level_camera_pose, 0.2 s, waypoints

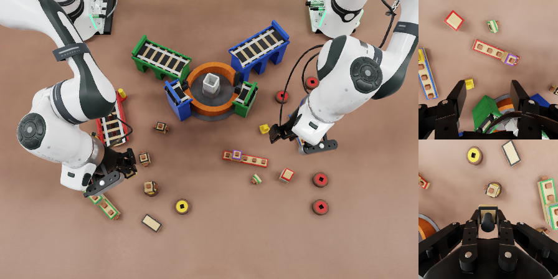R -252 882 211, 28 96 0, -85 25 -46, 31. L 199 841 298, -26 97 -2, -95 -25 -20, 58. Camera 1059, -1 94 33, 100 1 0
R437720303528596500415525454031 L550710324474597498405475480058

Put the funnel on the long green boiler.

R425729287515599500422512439000 L557723313487599500402487516058
